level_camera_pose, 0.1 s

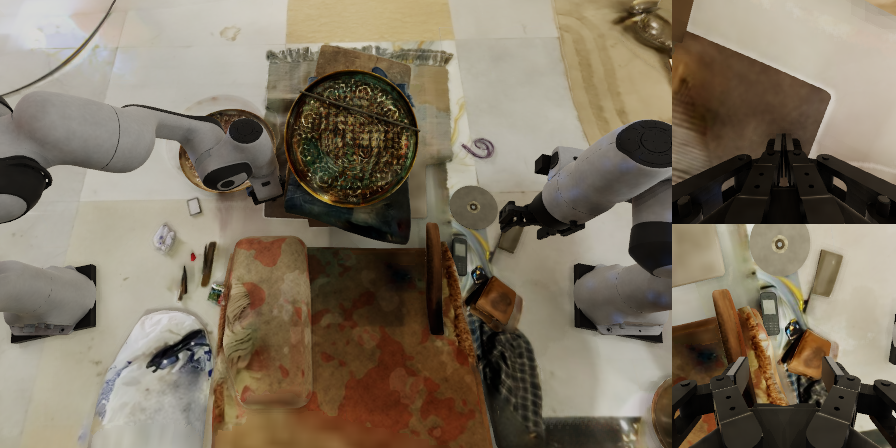R 371 717 249, -1 100 1, 98 2 -21, 63. L -201 993 455, 0 100 -1, -94 0 -34, 1. Camera 1017, -1 94 34, 100 1 0
R593679312499600501598502479063 L450748364500600499406500466001

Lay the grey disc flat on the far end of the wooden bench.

R598690322497600501598504481047 L450750364500600500406500466000
